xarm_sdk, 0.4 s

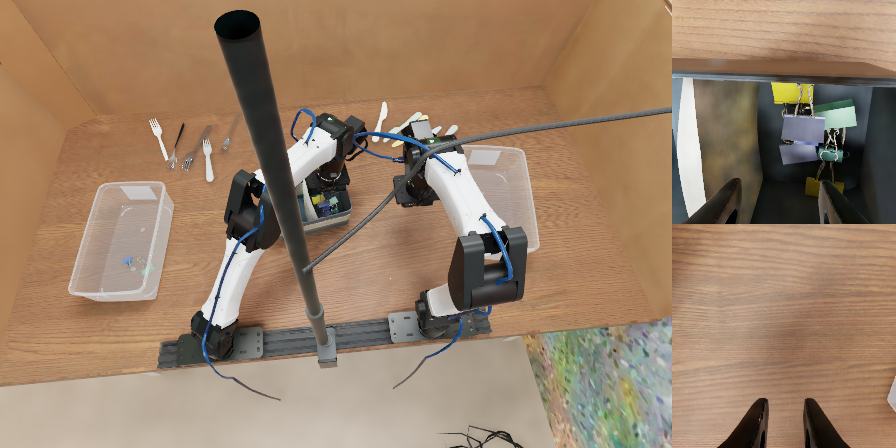R 268 -232 164, 16 0 -99, 0 -100 0, 19. L 358 -22 104, 8 19 -98, 17 -97 -17, 39. Camera -188 -23 965, 46 -2 -89, -9 -100 -2
right.set_servo_cartesian([268.3, -231.7, 164.2, 179.8, -9.0, 0.2])
right.set_gripper_position(175)
left.set_servo_cartesian([357.6, -21.8, 103.7, -170.1, -6.3, 9.1])
left.set_gripper_position(359)

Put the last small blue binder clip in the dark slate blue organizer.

right.set_servo_cartesian([268.4, -231.9, 164.1, 179.7, -8.9, 0.2])
right.set_gripper_position(178)
left.set_servo_cartesian([352.9, 17.5, 156.9, -172.6, -8.1, 10.5])
left.set_gripper_position(353)
